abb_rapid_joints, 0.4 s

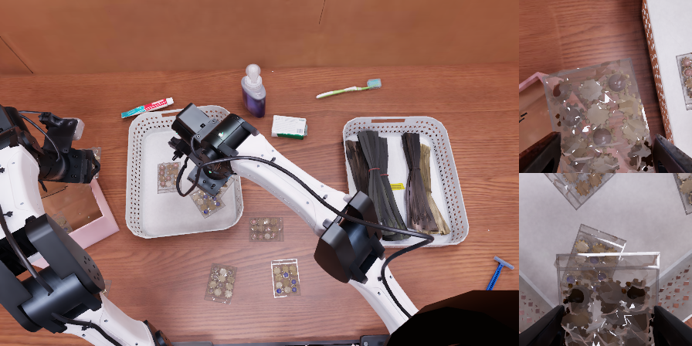R joints 48 141 138 -71 -2 -6, 362 151 120, 16 22 -96, 81 -59 0, 52. L joints 32 109 89 -54 19 37, 387 429 140, 40 -14 -91, -14 -99 9, 56. Camera 6 58 896, 42 -1 -91, -3 -100 0
T_ROB_R: MoveAbsJ [47.9,141.3,138.4,-71.3,-1.6,-6.1], vmax, fine, tool0;
T_ROB_R: g_MoveTo 51.8;
T_ROB_L: MoveAbsJ [32.2,109.4,89.2,-53.9,19.0,36.6], vmax, fine, tool0;
T_ROB_L: g_MoveTo 56.3;

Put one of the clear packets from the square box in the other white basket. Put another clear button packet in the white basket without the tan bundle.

T_ROB_R: MoveAbsJ [52.7,149.6,138.8,-65.5,4.5,18.2], vmax, fine, tool0;
T_ROB_R: g_MoveTo 10.9;
T_ROB_L: MoveAbsJ [25.0,109.8,85.9,-48.5,15.2,25.7], vmax, fine, tool0;
T_ROB_L: g_MoveTo 15.2;
